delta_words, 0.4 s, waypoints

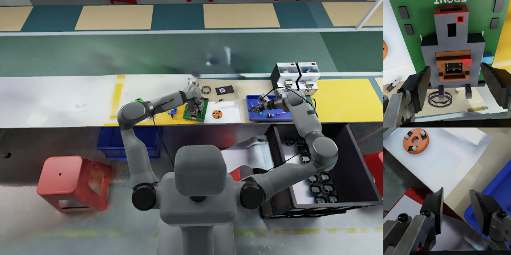R 384 1133 739, -52 80 29, 71 22 67, 33. L 21 1159 791, 9 92 39, -98 1 20, 57. Camera 1257, 0 88 47, 100 0 0

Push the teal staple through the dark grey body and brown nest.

R right 92 down 53 away 22 tipnear 5 cw 22 tipright 16 close 1 L right 0 close 1
